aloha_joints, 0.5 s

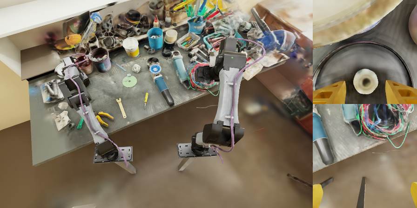R joints -13 77 97 -84 -7 -11, 269 -277 308, 44 1 -90, -1 -100 -2, 93. L joints 26 139 111 -35 -5 -10, 510 491 27, 38 27 -89, 60 -80 1, 39. Camera -197 -13 925, 48 -1 -88, -6 -100 -2
[0.452, 2.423, 1.938, -0.607, -0.084, -0.176, 0.42, -0.232, 1.343, 1.687, -1.469, -0.115, -0.195, 1.00]

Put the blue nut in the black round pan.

[0.426, 2.366, 2.043, -0.785, -0.086, -0.175, 0.58, -0.232, 1.343, 1.687, -1.469, -0.115, -0.195, 1.00]
